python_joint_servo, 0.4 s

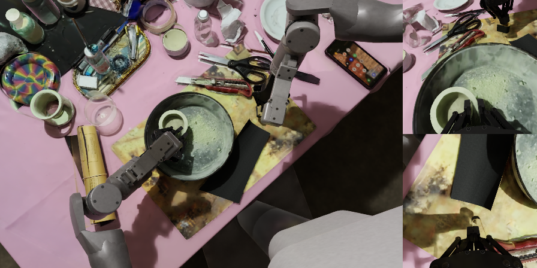R joints 69 25 -104 -76 5 -10 64, 319 -50 43, -33 21 -92, 53 85 0, 1. L joints 23 29 -3 -100 3 -3 -57, 326 169 53, 41 -75 -53, -91 -40 -13, 11. Camera 202 167 771, 15 -6 -99, -32 -95 1
right.servo_j([1.200, 0.434, -1.816, -1.333, 0.088, -0.173, 1.125])
right.gripper.move(0.001)
left.servo_j([0.402, 0.504, -0.050, -1.739, 0.058, -0.052, -1.002])
left.gripper.move(0.011)

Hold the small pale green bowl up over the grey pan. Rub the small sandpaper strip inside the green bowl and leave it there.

right.servo_j([1.293, 0.399, -1.816, -1.395, 0.273, 0.151, 1.165])
right.gripper.move(0.000)
left.servo_j([0.457, 0.535, -0.067, -1.895, 0.042, 0.016, -1.047])
left.gripper.move(0.000)
